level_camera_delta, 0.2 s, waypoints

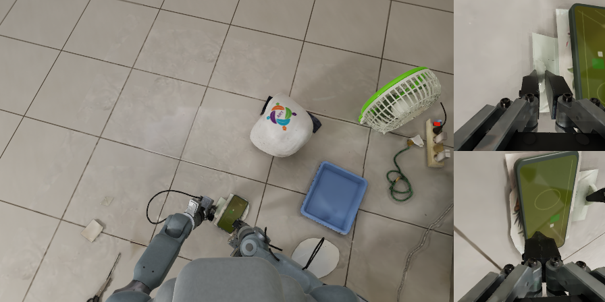R 25 1464 261, -16 85 50, -78 -42 47, 0. L -75 1499 322, 42 81 41, 84 -18 -51, 9. Camera 1518, -2 93 36, 100 2 0

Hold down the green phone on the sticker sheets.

R500500500499500499500 L496499503500500500491
